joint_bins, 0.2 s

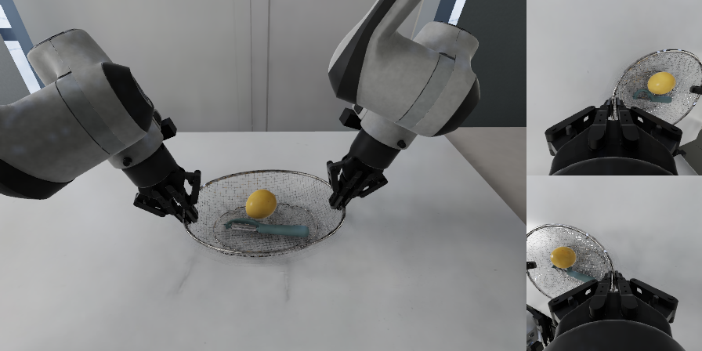R joints -13 17 25 -144 34 156 -75, 436 -172 61, -5 34 -94, 14 -93 -34, 7. L joints 10 15 -32 -151 -52 166 -24, 394 121 62, 2 -35 -94, 14 -93 35, 8. Camera -2 -16 481, 77 -1 -63, 0 -100 1

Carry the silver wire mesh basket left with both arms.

128 122 127 127 127 123 130 0 128 120 129 126 131 122 124 0
